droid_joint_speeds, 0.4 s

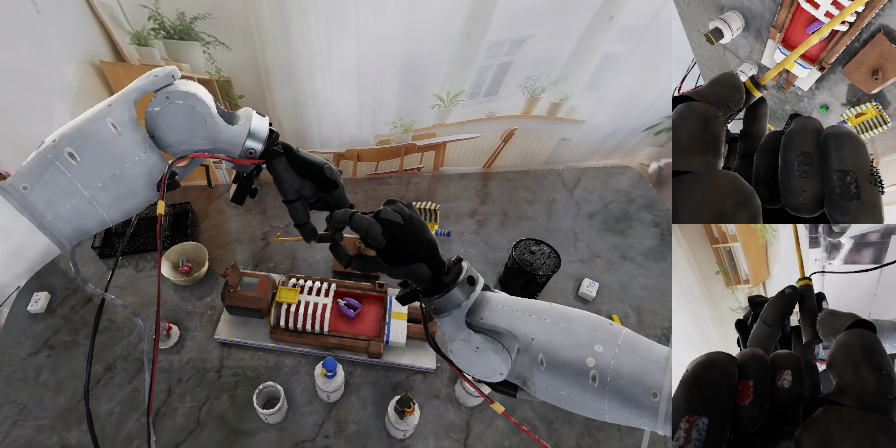R joints -45 -43 6 -92 -33 -6 -60, 439 -8 293, 4 98 -18, -73 -9 -67, 12, tips -7 -140 212, 3 -150 192, -6 -114 116, 1 -118 100, 4 -112 83. L joints 20 -62 -22 -69 -4 -33 -52, 455 2 273, -76 -20 -63, 54 -72 -43, 12, tips -6 158 190, 0 165 181, -14 134 98, -5 130 90, 3 129 80. Camera 93 -19 711, 66 1 -75, -1 -100 -2

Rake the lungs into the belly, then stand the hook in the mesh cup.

[0.01, 0.00, -0.01, 0.00, 0.01, 0.00, 0.01, 1.00, 0.000, 0.000, 0.000, 0.000, 0.000, 0.000, 0.000, 0.000, 0.000, 0.000, 0.000, 0.000, 0.000, 0.000, 0.000, 0.00, 0.00, 0.00, 0.00, 0.00, 0.00, 0.00, 0.65, -0.022, -0.021, 0.012, -0.017, 0.032, 0.017, 0.000, 0.000, 0.000, 0.000, 0.000, 0.000, 0.000, 0.000, 0.000]
